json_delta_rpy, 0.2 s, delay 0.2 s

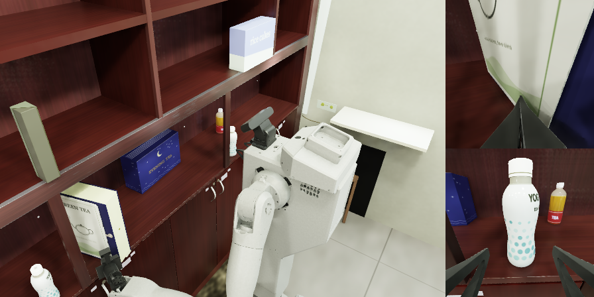R 521 -507 86, 100 -2 0, -2 -100 0, 88. L 567 536 58, 94 -33 -12, -33 -94 -2, 0. Base. Camera -427 1001 1292, 49 -67 -56, -81 -59 0

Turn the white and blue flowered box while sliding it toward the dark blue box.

{"right": {"position": {"x": 23.6, "y": -1.0, "z": 0.3}, "grip": 1.00}, "left": {"position": {"x": 6.7, "y": -18.9, "z": -0.5}, "rotation": {"roll": 0.0, "pitch": -0.3, "yaw": 0.3}}}
